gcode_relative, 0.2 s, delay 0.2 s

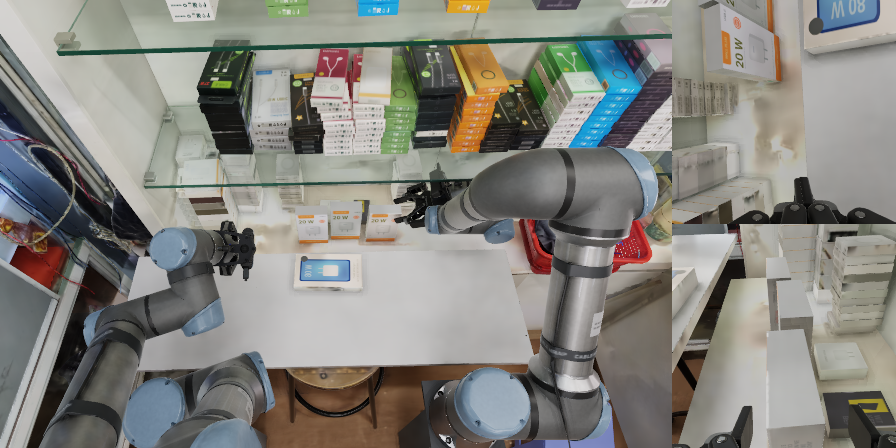R 561 -218 146, 7 88 -47, 100 -8 -1, 67. L 381 210 263, 48 -14 -87, -87 5 -49, 0. Camera -114 -28 1127, 54 -1 -84, -3 -100 -1

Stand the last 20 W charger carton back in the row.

T1 G91 G1 X-0.6 Y-16.6 Z6.3 A1.9 B-0.3 C-3.7 S67.7
